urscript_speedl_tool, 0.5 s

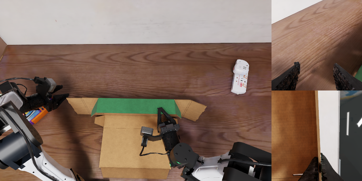R 88 645 279, -24 -2 97, 1 -100 -2, 3. L -322 700 395, 65 44 62, 68 3 -73, 48. Camera 818, -1 87 50, 100 1 0

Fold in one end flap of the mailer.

speedl(in_tool([-0.001, 0.006, 0.005, 0.03, 0.01, 0.01]), a=5) # right
rq_move(255) # right
speedl(in_tool([0.003, 0.005, 0.009, -0.01, 0.00, 0.00]), a=5) # left
rq_move(124) # left
